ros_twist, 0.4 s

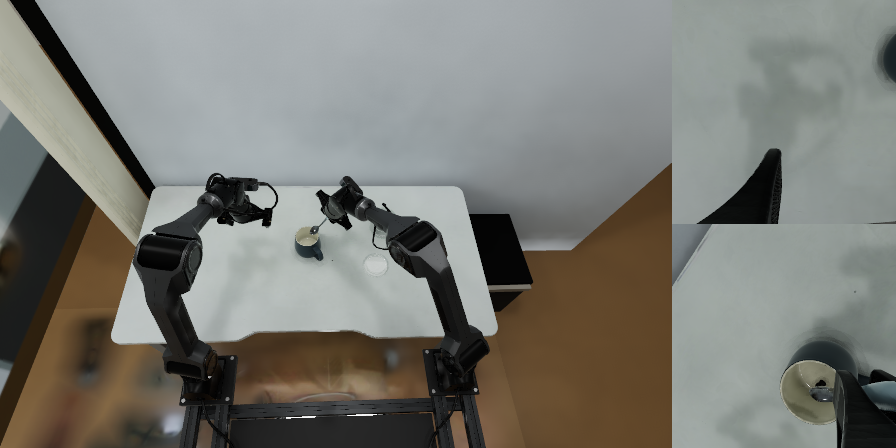R 462 -13 204, 40 13 -91, -67 -63 -39, 12. L 402 225 261, 22 -3 -97, -10 -99 1, 99. Camera -189 4 1154, 54 -3 -84, -4 -100 1

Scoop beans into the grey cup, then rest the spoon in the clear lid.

right_twist: {linear: {x: -0.031, y: -0.107, z: -0.035}, angular: {x: 0.23, y: 0.12, z: -0.17}}
right_gripper: {position: 0.000}
left_twist: {linear: {x: 0.000, y: 0.000, z: 0.000}, angular: {x: 0.00, y: 0.00, z: 0.00}}
left_gripper: {position: 0.100}
